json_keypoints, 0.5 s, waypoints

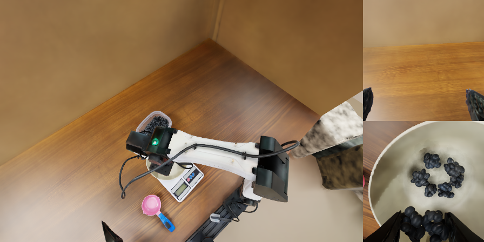R 280 -67 129, 4 3 -100, 50 -87 0, 40. L 244 240 167, 99 -7 -11, -8 -100 -5, 96. Camera 144 -32 766, 33 -28 -90, -64 -77 0
{"right": {"points": [275.7, -70.7, 248.4, 265.5, -41.1, 128.7, 295.4, -93.5, 128.4]}, "left": {"points": [125.2, 248.1, 180.5, 239.7, 181.9, 163.9, 248.6, 297.4, 169.6]}}

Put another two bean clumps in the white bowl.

{"right": {"points": [281.5, -73.1, 209.5, 266.2, -47.3, 89.5, 294.7, -99.5, 89.4]}}
